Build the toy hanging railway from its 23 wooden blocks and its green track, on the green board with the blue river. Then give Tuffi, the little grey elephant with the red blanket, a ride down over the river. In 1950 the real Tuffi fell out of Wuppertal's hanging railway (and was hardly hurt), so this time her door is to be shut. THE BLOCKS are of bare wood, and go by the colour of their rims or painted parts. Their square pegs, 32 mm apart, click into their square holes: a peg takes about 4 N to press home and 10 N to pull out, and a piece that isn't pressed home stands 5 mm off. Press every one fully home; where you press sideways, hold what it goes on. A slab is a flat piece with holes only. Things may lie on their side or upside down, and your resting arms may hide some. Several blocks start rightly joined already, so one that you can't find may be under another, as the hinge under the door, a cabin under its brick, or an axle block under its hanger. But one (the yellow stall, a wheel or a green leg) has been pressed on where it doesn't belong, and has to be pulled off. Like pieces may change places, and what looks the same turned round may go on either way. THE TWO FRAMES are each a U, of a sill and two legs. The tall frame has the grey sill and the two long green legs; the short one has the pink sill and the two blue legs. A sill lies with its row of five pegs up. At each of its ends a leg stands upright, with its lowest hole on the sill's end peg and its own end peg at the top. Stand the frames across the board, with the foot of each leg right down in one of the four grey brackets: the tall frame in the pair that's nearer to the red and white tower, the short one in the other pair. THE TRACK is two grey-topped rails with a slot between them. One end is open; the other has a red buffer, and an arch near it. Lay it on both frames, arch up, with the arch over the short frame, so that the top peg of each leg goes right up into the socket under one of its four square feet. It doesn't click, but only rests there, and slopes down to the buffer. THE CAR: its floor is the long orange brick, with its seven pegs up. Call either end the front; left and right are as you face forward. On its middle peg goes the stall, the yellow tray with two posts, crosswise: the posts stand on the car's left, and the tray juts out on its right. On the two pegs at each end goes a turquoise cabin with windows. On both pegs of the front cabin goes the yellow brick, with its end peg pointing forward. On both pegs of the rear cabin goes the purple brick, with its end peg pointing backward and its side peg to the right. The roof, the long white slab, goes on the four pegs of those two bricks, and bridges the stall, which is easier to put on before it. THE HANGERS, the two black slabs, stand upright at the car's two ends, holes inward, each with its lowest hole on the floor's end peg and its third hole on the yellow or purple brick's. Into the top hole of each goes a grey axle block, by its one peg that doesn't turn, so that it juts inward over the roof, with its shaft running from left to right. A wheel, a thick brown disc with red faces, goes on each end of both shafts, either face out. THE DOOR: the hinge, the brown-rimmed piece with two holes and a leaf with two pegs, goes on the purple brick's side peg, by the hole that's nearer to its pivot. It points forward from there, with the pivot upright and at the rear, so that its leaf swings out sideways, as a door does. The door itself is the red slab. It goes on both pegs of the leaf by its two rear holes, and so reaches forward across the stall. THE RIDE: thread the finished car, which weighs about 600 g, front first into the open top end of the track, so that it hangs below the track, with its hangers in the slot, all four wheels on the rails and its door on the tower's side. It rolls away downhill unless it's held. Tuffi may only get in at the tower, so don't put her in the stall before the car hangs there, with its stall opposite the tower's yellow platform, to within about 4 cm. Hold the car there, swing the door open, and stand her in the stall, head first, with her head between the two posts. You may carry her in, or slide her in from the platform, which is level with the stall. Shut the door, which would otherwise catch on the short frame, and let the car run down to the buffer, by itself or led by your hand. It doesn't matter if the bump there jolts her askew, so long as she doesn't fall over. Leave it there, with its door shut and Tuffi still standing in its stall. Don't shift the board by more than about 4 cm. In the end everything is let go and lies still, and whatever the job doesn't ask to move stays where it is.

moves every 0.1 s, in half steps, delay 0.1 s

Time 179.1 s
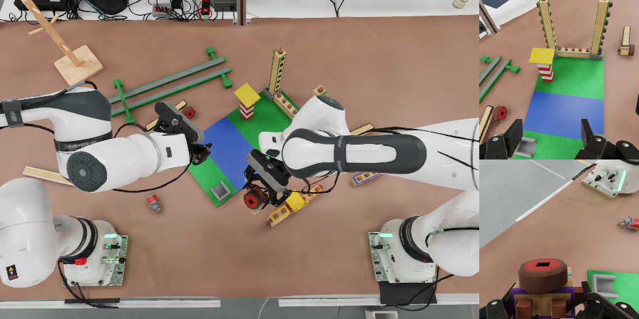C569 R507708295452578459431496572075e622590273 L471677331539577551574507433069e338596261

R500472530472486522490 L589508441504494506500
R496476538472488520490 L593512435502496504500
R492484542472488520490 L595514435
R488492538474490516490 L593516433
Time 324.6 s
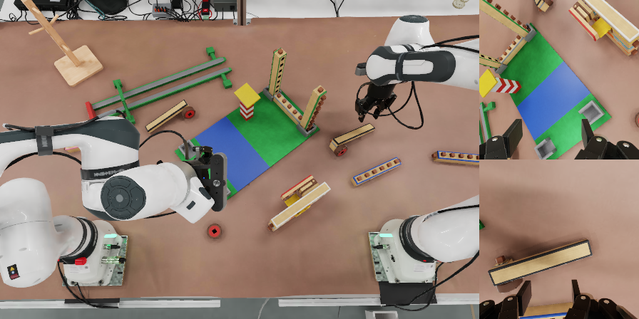C569 R612731375505596472597502524052e627594298 L479685310530587539502540408070e348593257

R496486498516524488500 L430468511478468476500
R496486498516524488500 L422466513478468476500
R496484500518524488500 L414466513478468476500
R496484498518524488500 L412466513476468476500
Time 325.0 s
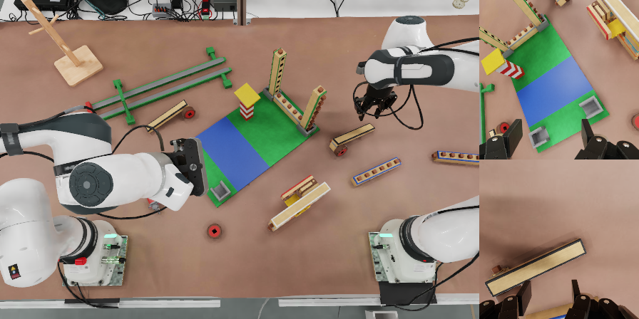C569 R613731376509596474599495513052e627594298 L469682313533587537519532407070e336599253

R494484498518522490500 L406466513476470476500
R494484496518522490500 L406466513476470476500
R494486496518522490500 L404468511476472476500
R494486496516518492500 L430472503480478480500
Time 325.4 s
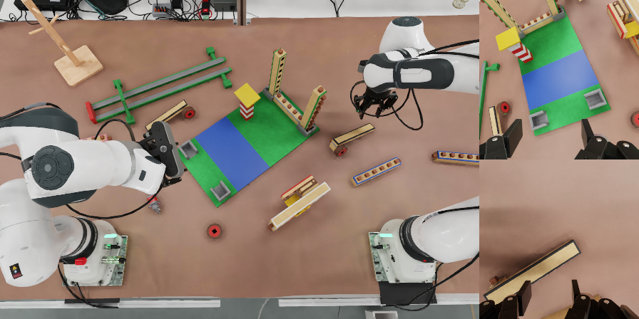C569 R613730377513597478599488503052e627594297 L455680318534587535535523409070e323608248

R492486494516518492500 L430474501480480480500
R492486496516520492500 L428476503478482480500
R492486496518522492500 L418476507476480480500
R490486494516518494500 L438476503478486482500
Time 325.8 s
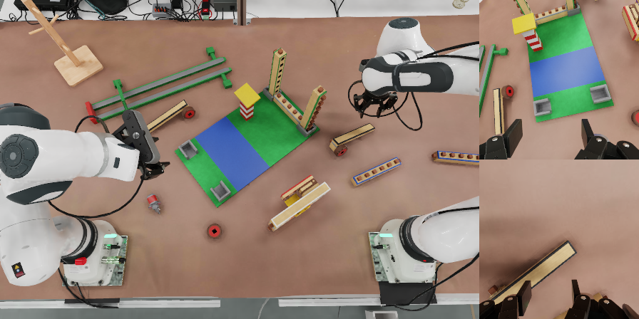C569 R614731378516597480598483494052e627594297 L443678321535587534547515413070e313620242

R490486494516518494500 L434476501480488482500
R490486494518518494500 L430478501480490482500
R492486494518520492500 L420480505478490482500
R490486492516516494500 L438480499482494484500
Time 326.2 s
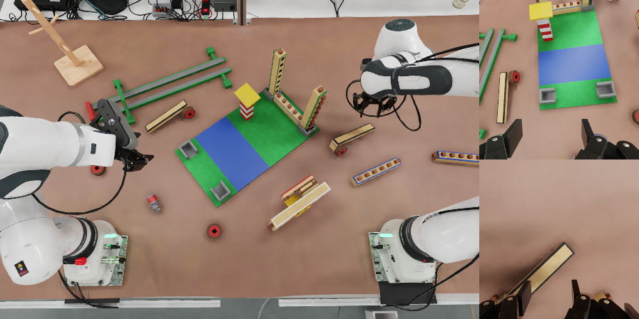C569 R614731378519597482596478485052e627594296 L432678324536588532556507418070e308631235

R490486492516518494500 L436482499484496484500
R490486492518518494500 L434486499484498484500
R490488494520520492500 L424488503482496486500
R488488492518516496500 L440486501484498486500
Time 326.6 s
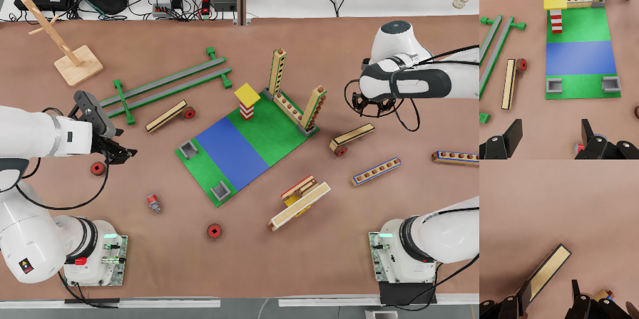C569 R614731379522596484594474476052e627594296 L420678327537588529561500421070e307641228

R488488490518518496500 L436488503486500488500
R488486490518518496500 L430488507486500488500
R488486490520520494500 L420492511486500490500
R488486490518516496500 L434488511490502490500e522522462
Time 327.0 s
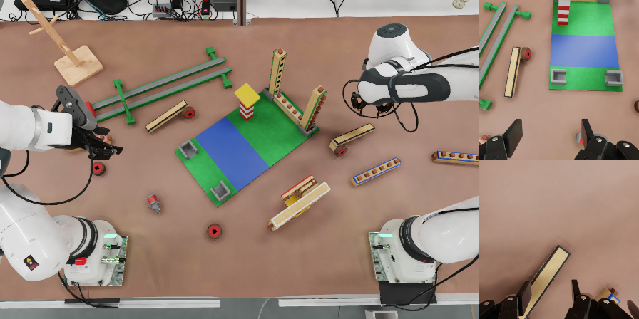C569 R614731379525596486590472467052e626593296 L410679329539589524564493423070e309647221

R486488490518516496500 L430488513492504492500e526514462
R486488490518518494500 L422494515492504494500
R486490490520520494500 L412498517488504496500
R486490488518516496500 L430494513490504494500
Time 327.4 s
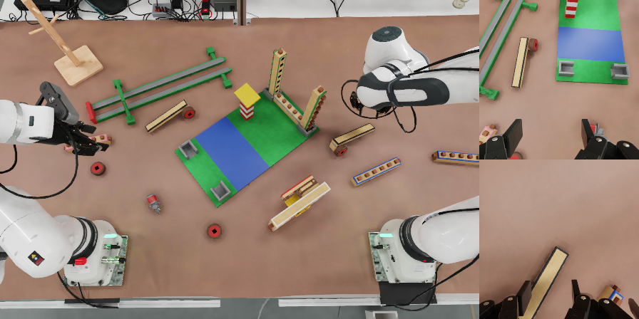C569 R614732379528595488586469459052e626593295 L399681331539589522565490424070e313650215

R486490488518516496500 L430502515490506496500e520478488
R486490488520518496500 L428510515490506500500e522466492
R484490488520520496500 L416522519488506502500
R484490488518516498500 L428518517488504502500
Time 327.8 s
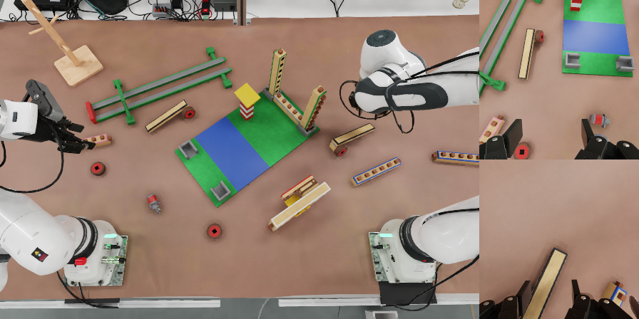C569 R614732379532594490581468450052e626593295 L389683333539590519564488424070e317650211

R484492486518516498500 L430530519486504506500
R484492486520516496500 L430540517486504508500
R484494486522518496500 L424554519484504510500
R482494486518514498500 L438542513486504508500e510438520
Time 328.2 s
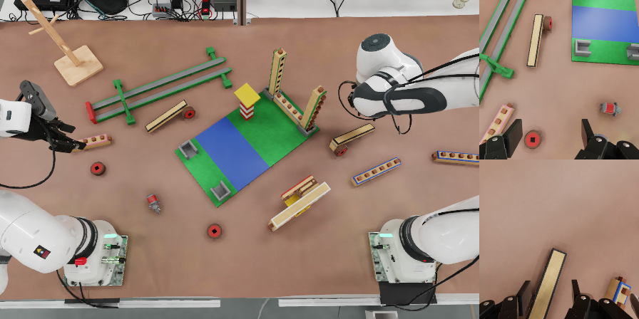C569 R613733378535594492575468443052e625593295 L380689335536592517564489424070e320647209

R482494484518516498500 L442550511486504510500
R482494486520516498500 L446560511486504512500
R484496486522518496500 L444574513486502516500
R484496486518514498500 L458562514490502510500
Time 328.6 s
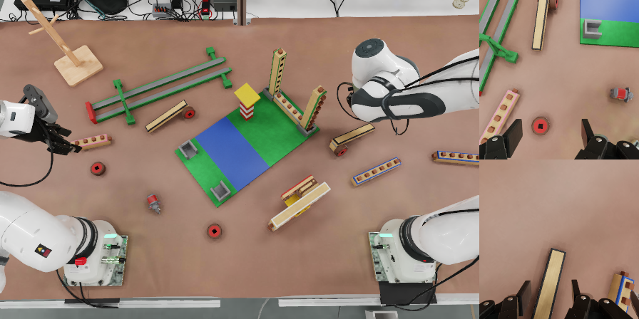C569 R612733378538593495569468435052e625593295 L372697336530595512565489424070e322642210

R482498484518514500500 L468570510490502512500
R482500486518516500500 L472580506490502516500
R482502486520518498500 L472592502490502518500
R484500488518514500500 L478576502490500514500e504442538
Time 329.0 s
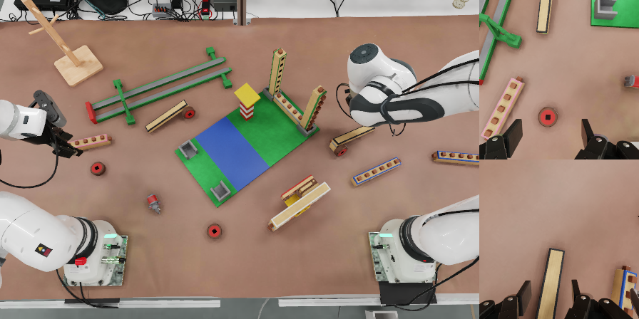C569 R612734377540591497563470428052e624593295 L368707337522597509565492424070e323635213

R482504488518514500500 L480578500490498514500e504436546
R484506488518514500500 L478582502490496516500
R484508488518514498500 L480592502490496516500
R484508488514512500500 L484576500490496514500
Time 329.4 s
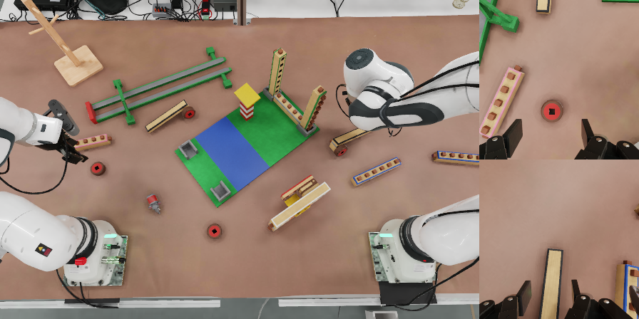C569 R612734376543590499557472422052e624593294 L365719336513599506564496423070e324628217

R484514490514510500500 L484580500488496514500
R488518492514510502500 L482582500490496516500
R490522492514508502500 L486586498490496516500e501414614
R488520492510506502500 L496572492488498510500e499432596
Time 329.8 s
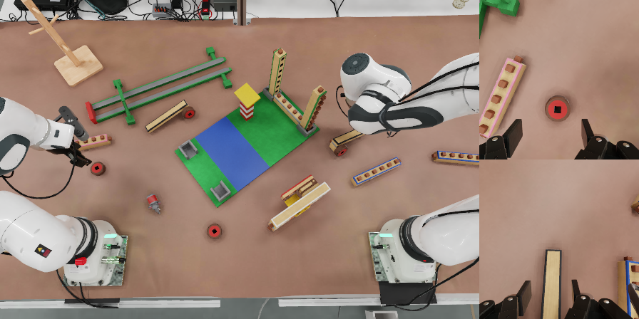C569 R612736376545589501551475418052e623594295 L362730337505600506565501424070e326618226

R488520492510506502500 L500566488488498508500
R488520494508504504500 L496560488490498508500
R488520494510504504500 L492554492492496506500
R488520494508504504500 L490550492492496506500
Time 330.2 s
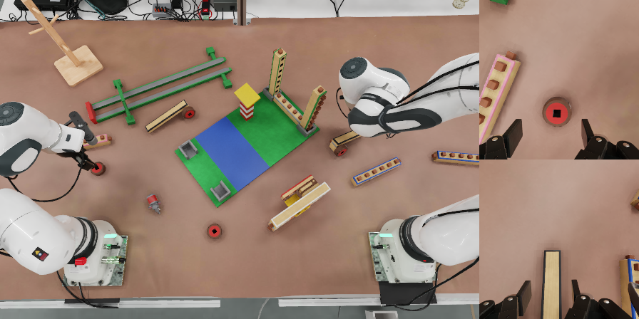C569 R612738375546589501550476417052e623594296 L363736337502600504565501424070e326612235

R490516494508504504500 L490540492492496504500
R490516494508502504500 L490534494492496504500e497480554
R492514496508502504500 L490532496494496504500e493484550
R492516496506500506500 L488530500496496504500
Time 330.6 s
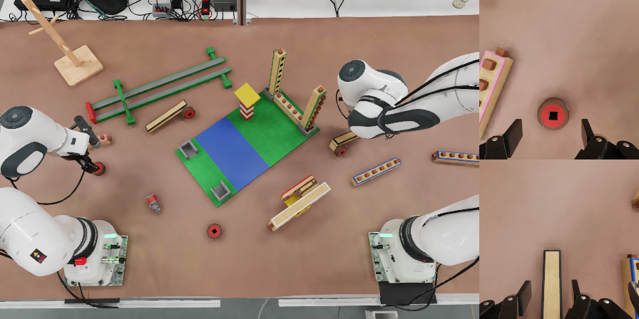C569 R613740375547588502549476416052e622595298 L363742335501600501564500423070e326608242

R494518496506502506500 L488528504496494502500
R494518496506502506500 L484526506496494502500
R496514496506502506500 L480522506496494504500
R494512496506502506500 L478516508498494506500
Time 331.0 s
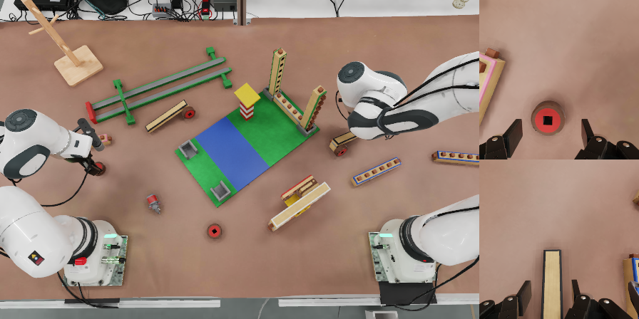C569 R613741375547588502549476416052e622595298 L365744334503600501564499423070e325608245

R494508496506500506500 L476512510498494506500
R492506498508500506500 L476508510498494506500
R492506498508502506500 L476508510498494504500
R492506496506502506500 L478506510498494504500
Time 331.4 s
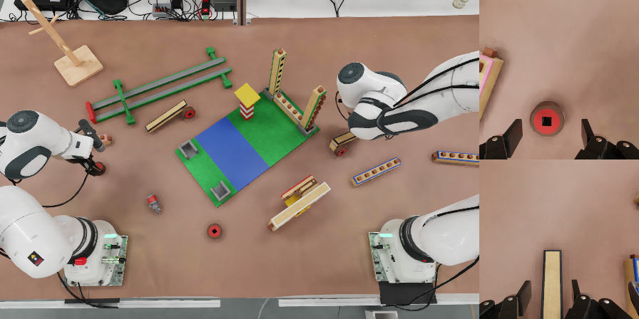C569 R613742375546589502549476416052e621595299 L365745334502600501564500423070e326606247

R494504494504502506500 L478506512498494504500
R496500494 L482504510
R498496496 L488502508
R498494498 L494500504
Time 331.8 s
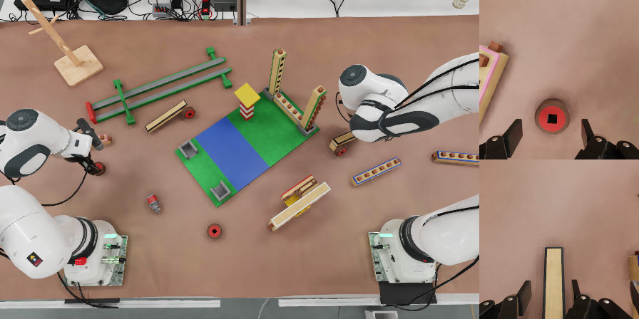C569 R612743375544590503549479415052e622595299 L362746335501600500566500425070e326606249

R498492498
R498490498
R500490498 L504498498
R502492498 L504498498
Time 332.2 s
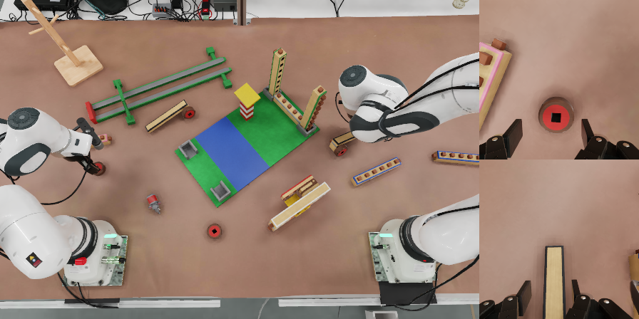C569 R612743375544590503549479415052e622595299 L361746336499600500566501425070e327605250

R502494498 L504498498
R502496498 L504498498
L504498498
L504498498
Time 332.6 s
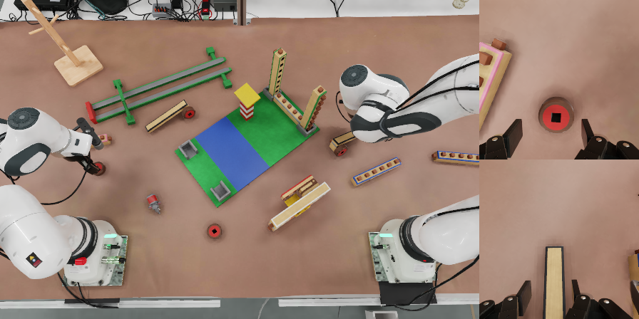C569 R612742375544590504549480415052e622595298 L361746336499600500566501425070e327605250

L504498498
L504498498
R504506500 L504504496500502498500
R506512500 L504510494
R508516500 L504516492500506498500
R510522502 L502520492500508498500
R510528504 L500526494498508500500e496494534
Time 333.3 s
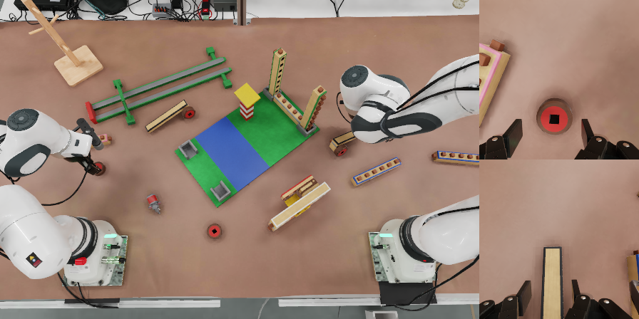C569 R613743374544590504549480415052e622595298 L362747336501600501566500425070e326605250

R510532506 L498530496498508502500e500490548
R508538508 L496534498498508504500
R506544508 L492534502498506506500
R506548510 L484534504498502508500
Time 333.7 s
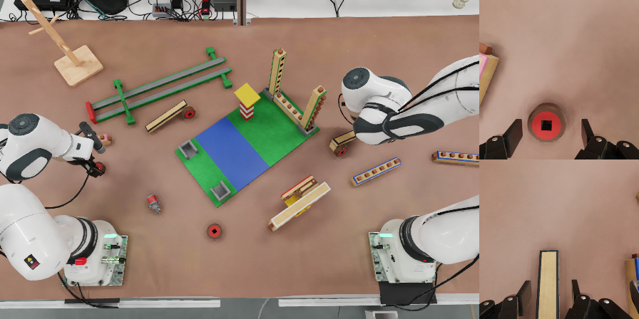C569 R615744373545589504549479415052e623595298 L364750334504600501564498423070e324606253

R506548510 L480532506498502510500
R506546512 L478528508498502510500
R506544512 L476526508500502510500e513484560
R504538512 L478522508500502510500e510490548
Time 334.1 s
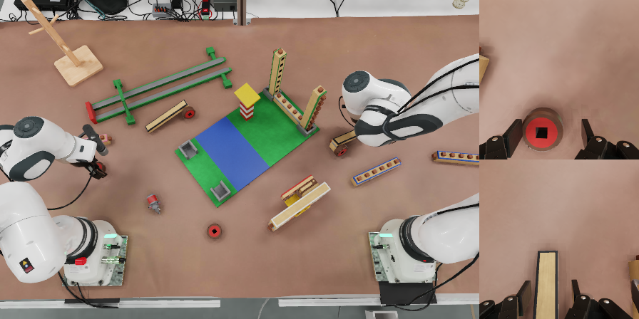C569 R616747373545589504549479415052e622596301 L365754334505600500564497423070e325604260

R504536512 L480518508500502508500
R502532512 L482514506500502506500
R502530514 L484512506500502506500
R500528512500500500491 L482508508500500508493
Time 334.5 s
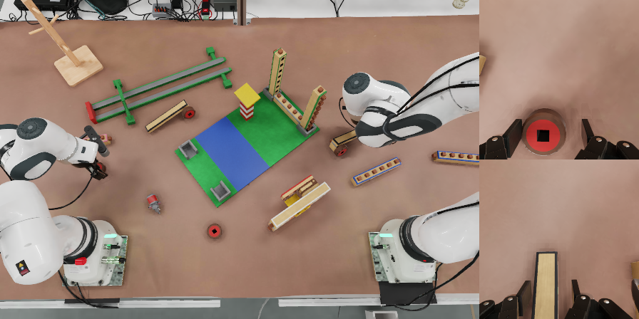C569 R617749373545589504549479415052e622596302 L364756334504600500564498423070e324604264

R500526512500500500491 L482506508500500508493
R498526512500502500492 L482506510500502508493
R498524512 L482504508500502508500
R498522512 L482504508500502508500
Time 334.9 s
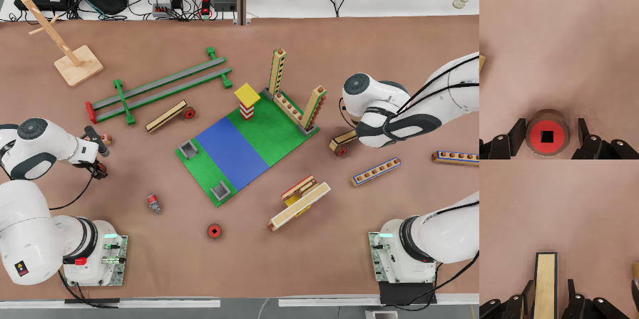C569 R617750374545589504549479415043e622597303 L364756334504600500564498423063e324604265

R500522510 L486502506500500506500
R500520504 L492502502
R502516496
R502510492
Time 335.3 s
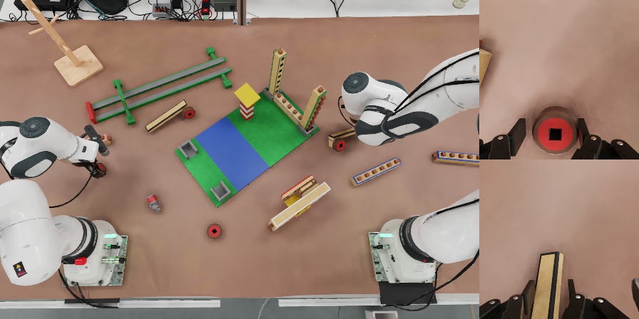C569 R617751376544590505549480415043e621598305 L362757335500600500564500423063e326603267

R504506486
R502500488500500500493 L504500498500500498493
R496490494502500500493 L504500498500500498493
R494482500504498502493 L506498500500500498493
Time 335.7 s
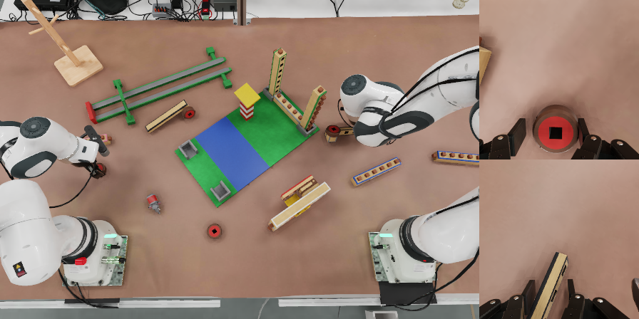C569 R618755375545589502548478415040e620599308 L361757335500600500564500423060e326603268

R494482502 L506498500
R496482500 L506498500
R498484500 L506498500
R500486498 L506498500
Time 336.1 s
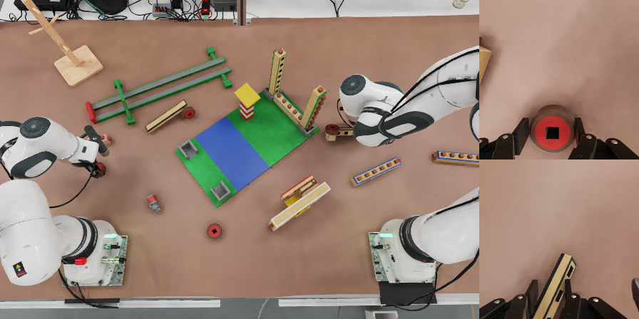C569 R617754375545589503549479415036e620599307 L361757335500600500564500423056e326603268

R502490496 L506498500
R504494496 L506498500
R504498498 L506498500
R502502500498500500492 L506498500500500498492
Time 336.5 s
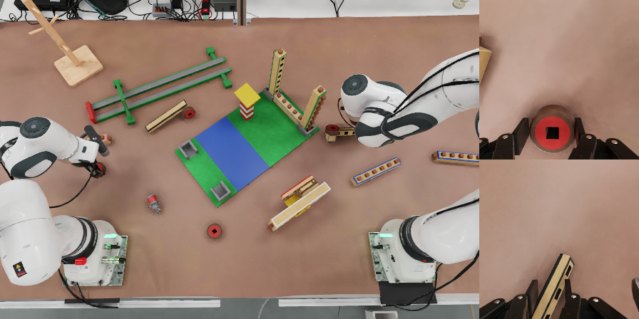C569 R617752375544590504549480415036e620598305 L361757335500600500564500423056e326603268

R502504502498500500492 L504498500500500498492
R502504502498500500493 L504500498500500498492
R502504502
R502504502
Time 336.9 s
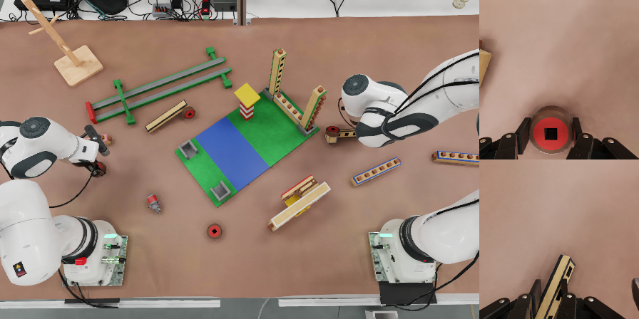C569 R617752375544590505549480415028e621598305 L362757335501600500564500423051e326603267

R502504502
R502504502 L496500498
R502504502 L496500498
R502504502
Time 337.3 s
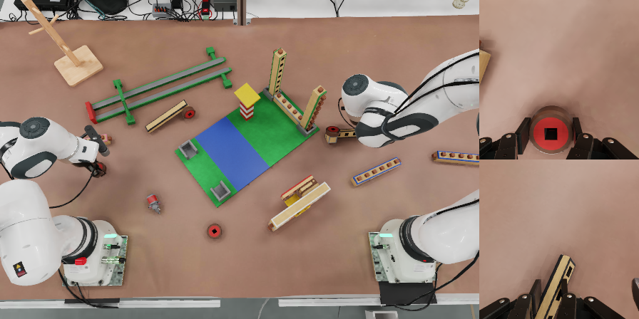C569 R617752375544590505549480415028e621598305 L362757335501600500564500423051e326603267

R500504500
R500504500498502500471 L500500500500502500460
R500504500498502500471
R498504500500502500472
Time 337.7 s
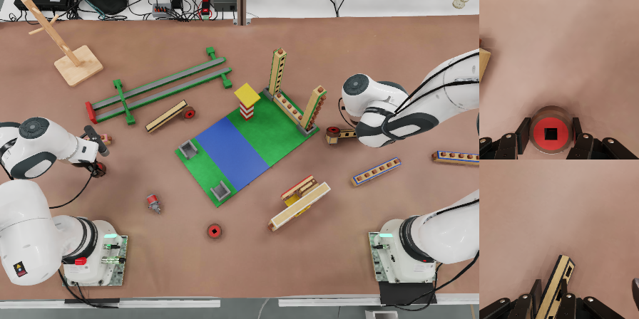C569 R617752375544590504549480415023e621598305 L362757335501600500564499423051e326603267

R496506500500500500480
R496506500500500500480
R496506500500500500480
R496506500
R496506500
R496506500
R496506500
R496502500 L498498500
R496500500 L498496500
R496492500 L500488500
